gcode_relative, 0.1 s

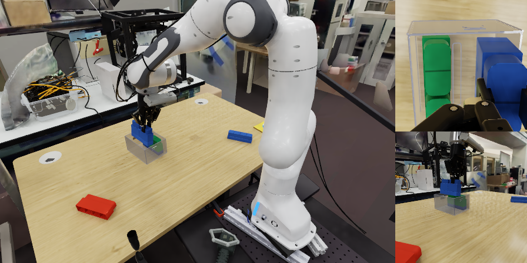R 516 240 158, -2 16 -99, -23 96 16, 24. Camera -309 514 693, 70 -46 -55, -55 -84 0

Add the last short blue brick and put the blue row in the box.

G91 G1 X-0.2 Y0.1 Z-2.3 A0.0 B0.0 C0.0 S0.2
